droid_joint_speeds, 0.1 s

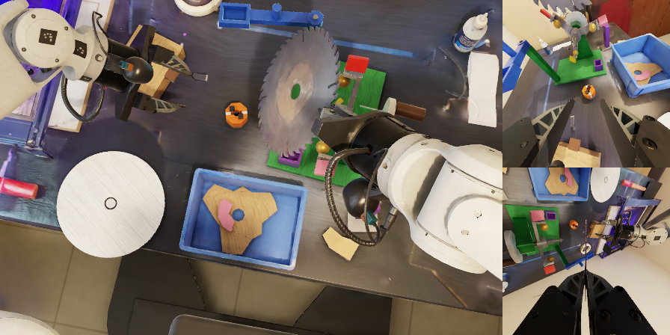R joints -144 21 155 -140 -16 -8 44, 366 -45 333, 51 52 -69, -11 83 55, 2. L joints 14 -27 11 -83 -39 -18 -52, 437 167 129, 8 -75 -66, -96 12 -26, 49. Camera 107 1 1068, 23 4 -97, 18 -98 0

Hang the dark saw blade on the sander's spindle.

[0.00, 0.68, 0.12, 0.20, 0.22, 0.27, 0.20, 1.00, 0.00, 0.00, 0.00, 0.00, 0.00, 0.00, 0.00, 0.39]
